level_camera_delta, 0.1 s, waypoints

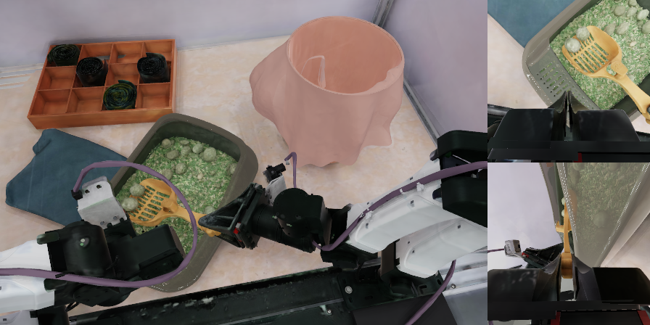R -66 610 255, -86 30 42, 26 96 -14, 16. L -212 619 217, -25 68 69, 91 -7 40, 0. Camera 716, 0 85 53, 100 0 0

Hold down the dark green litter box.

R527469492506502509484 L494525485488501504500
